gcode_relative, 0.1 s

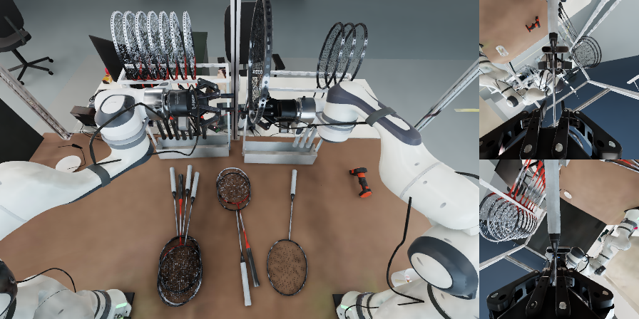R 538 -17 644, -5 100 0, -83 -4 -56, 8. L 485 27 723, 6 -100 1, 83 6 55, 35. Camera 6 8 1116, 58 -2 -81, 1 -100 3

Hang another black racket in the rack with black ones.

T1 G91 G1 X-0.3 Y0.2 Z0.4 A0.0 B0.0 C0.0 S0.0
T2 G91 G1 X-1.3 Y0.3 Z-0.7 A0.3 B0.0 C0.0 S34.3
